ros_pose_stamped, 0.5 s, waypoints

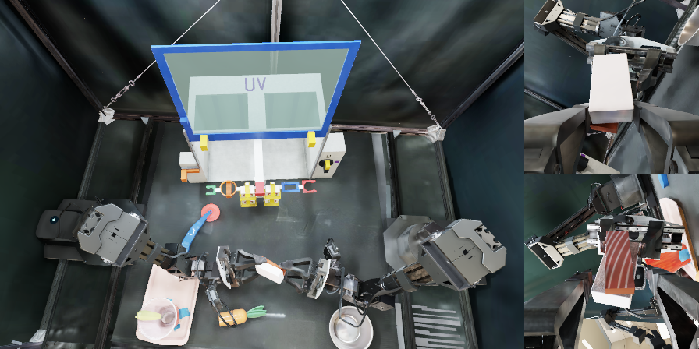R -96 -57 141, 24 97 -3, -37 6 -93, 46. L -86 -8 134, 4 -98 18, -41 -18 -90, 33. Camera -192 -4 1000, 39 2 -92, 6 -100 1
right_pose: {position: {x: -0.0965, y: -0.0575, z: 0.1411}, orientation: {x: -0.684, y: 0.220, z: 0.047, w: 0.694}}
right_gripper: {position: 0.0458}
left_pose: {position: {x: -0.0857, y: -0.0084, z: 0.1341}, orientation: {x: 0.150, y: -0.624, z: 0.753, w: 0.147}}
left_gripper: {position: 0.0334}

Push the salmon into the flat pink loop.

right_pose: {position: {x: -0.0954, y: -0.0585, z: 0.1403}, orientation: {x: -0.683, y: 0.217, z: 0.044, w: 0.696}}
right_gripper: {position: 0.0000}
left_pose: {position: {x: -0.0884, y: -0.0084, z: 0.1320}, orientation: {x: 0.149, y: -0.628, z: 0.749, w: 0.148}}
left_gripper: {position: 0.0005}
